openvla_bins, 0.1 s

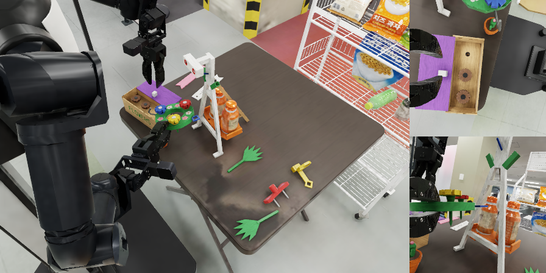R -125 -38 1070, 40 -63 66, 16 76 63, 16. L -196 -203 1223, -8 73 68, -81 -44 38, 38. Camera 820, 0 -63 -78

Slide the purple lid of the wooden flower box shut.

128 128 128 128 128 128 0 127 127 131 126 132 134 98
